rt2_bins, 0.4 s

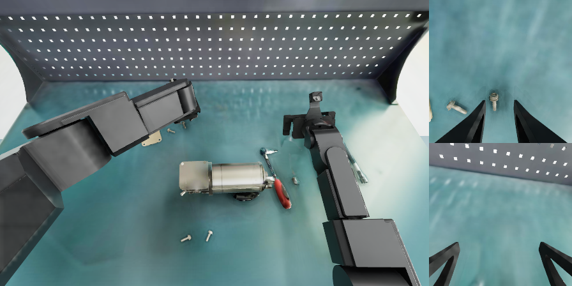R 610 -265 75, 85 -9 -52, -2 -99 14, 99. L 637 132 29, 18 6 -98, 36 -93 1, 34. Base. Camera 217 26 578, 51 0 -86, -1 -100 0

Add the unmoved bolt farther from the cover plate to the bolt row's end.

0 128 128 128 128 128 128 1 128 129 120 128 128 128 168 128 128 128
